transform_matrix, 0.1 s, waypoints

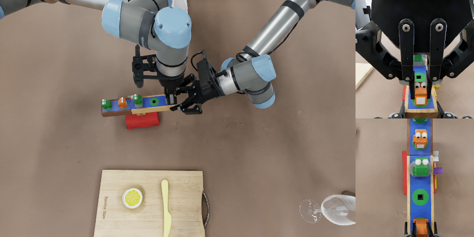R 486 25 134, -1 -2 -100, -100 -6 1, 18. L 484 37 98, 6 -86 -51, -100 -7 -1, 49. Camera 848 10 803, -39 5 -92, 5 100 4
right matrix: 0.059 -0.998 -0.005 0.486 -0.998 -0.059 -0.024 0.025 0.024 0.007 -1.000 0.134; gripper: 0.018
left matrix: 0.023 -0.998 0.065 0.484 -0.511 -0.068 -0.857 0.037 0.859 -0.013 -0.512 0.098; gripper: 0.049

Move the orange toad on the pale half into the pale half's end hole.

right matrix: 0.058 -0.998 -0.006 0.486 -0.998 -0.058 -0.026 0.024 0.026 0.008 -1.000 0.135; gripper: 0.057
left matrix: 0.022 -0.998 0.064 0.484 -0.503 -0.067 -0.861 0.037 0.864 -0.013 -0.504 0.098; gripper: 0.009
